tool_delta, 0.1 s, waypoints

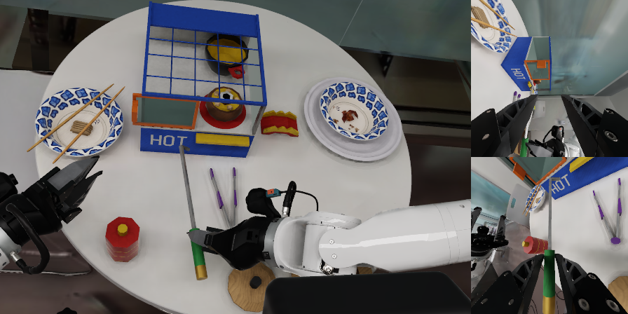R 76 745 302, -66 66 37, 74 64 18, 18. L -101 670 375, 63 0 77, 1 -100 0, 39. Camera 856, 16 83 53, 98 -19 0

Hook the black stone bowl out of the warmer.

R521495475528504520482 L429490505493501492501
